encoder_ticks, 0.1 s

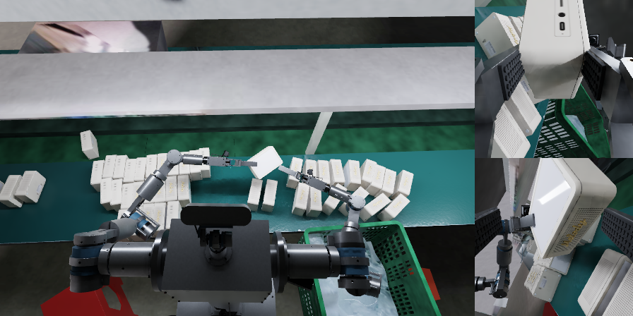R joints 100 -65 -74 -84 106 79 -20, 465 -243 258, 49 87 -5, 42 -29 -86, 92. L joints -116 -94 125 -83 -78 56 5, 491 -121 245, 4 -98 -17, -53 -17 83, 46. Camera -185 -38 1352, 54 -1 -84, 1 -100 2
3181,1305,1206,1095,3251,2950,1825,92,731,984,3476,1098,1163,2688,2102,46

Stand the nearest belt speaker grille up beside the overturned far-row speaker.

3130,1279,1221,1060,3251,2910,1869,93,766,986,3475,1080,1156,2658,2061,0
